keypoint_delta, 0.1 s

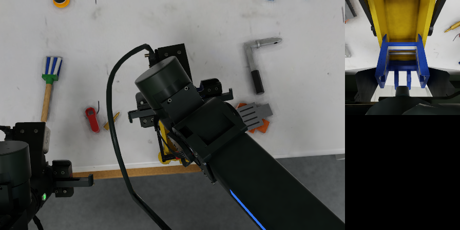R 7 600 181, -10 87 49, -98 0 -19, 65. L -211 608 53, -1 91 42, -100 0 -2, 27. Camera 759, 0 97 24, 100 0 0

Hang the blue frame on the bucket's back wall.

R500511500460500491540501506 L500500500496500500505500500
